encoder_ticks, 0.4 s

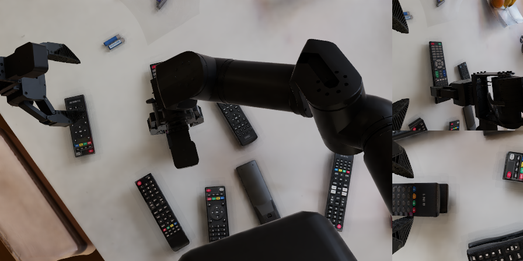R joints -61 -4 103 -52 34 -27 55, 378 19 34, -5 0 -100, 4 100 0, 60. L joints -50 48 -62 -73 18 0 -69, 471 166 212, -8 -67 -74, -99 13 -1, 95. Camera 166 35 1224, 16 -5 -99, -28 -96 0
1350,2003,3222,1460,2440,1744,2676,60,1482,2592,1344,1212,2253,2052,1265,95

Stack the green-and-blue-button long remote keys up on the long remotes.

1360,1999,3205,1456,2447,1743,2680,70,1482,2592,1344,1212,2253,2052,1265,94
